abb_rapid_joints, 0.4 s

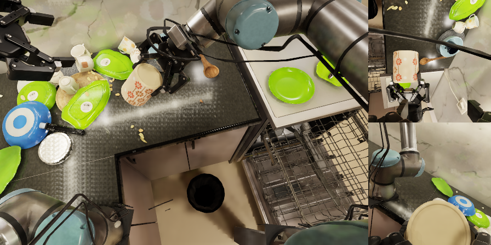R joints 104 -81 95 -81 -34 38, 384 155 328, -41 75 -52, 69 63 37, 79. L joints 76 -131 117 -122 -108 42, 353 268 491, 59 -47 -66, 78 54 32, 88. Camera 77 -10 771, 41 10 -91, 11 -99 -6
T_ROB_R: MoveAbsJ [104.1,-80.6,94.7,-81.4,-34.3,38.0], vmax, fine, tool0;
T_ROB_R: g_MoveTo 79.4;
T_ROB_L: MoveAbsJ [76.2,-131.2,117.2,-121.9,-108.4,42.0], vmax, fine, tool0;
T_ROB_L: g_MoveTo 87.6;

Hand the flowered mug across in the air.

T_ROB_R: g_MoveTo 39.1;
T_ROB_L: MoveAbsJ [70.4,-130.0,140.4,-150.0,-112.3,35.7], vmax, fine, tool0;
